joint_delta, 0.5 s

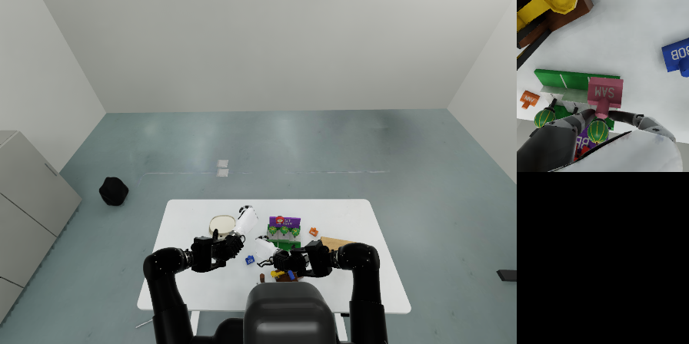R joints 99 -10 -24 91 -128 19 -11, 449 -4 55, 47 -23 -85, 15 97 -18, 13, tips -25 138 199, -32 170 213, -39 127 163, -60 130 156, -81 134 150. L joints -96 26 29 -88 122 -5 34, 546 99 164, 61 20 -77, 49 -85 17, 22, tips 29 116 189, 30 175 200, 37 127 148, 58 132 141, 79 136 135. Camera -72 22 1126, 69 1 -73, -2 -100 -3

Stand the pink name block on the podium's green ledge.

R498447445447478408529487t500500500 L500500500500500500500505t500500500i500499500
